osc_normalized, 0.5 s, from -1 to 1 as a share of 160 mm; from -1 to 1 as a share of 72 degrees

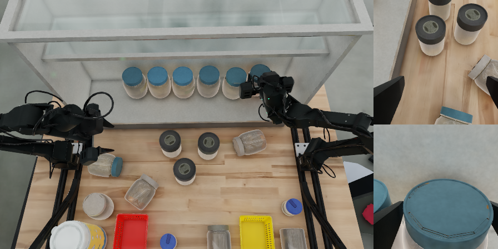R 284 -268 206, 96 12 -25, 13 -99 3, 79. L 19 249 243, 9 -66 -74, -99 -12 -1, 79. Camera -300 -21 1051, 41 3 -91, 1 -100 -2

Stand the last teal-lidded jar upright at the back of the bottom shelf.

[-0.491, 0.126, 0.145, -0.080, 0.026, 0.147, -1.00, -0.185, 0.011, -0.497, 0.487, 0.009, -0.118, -1.00]
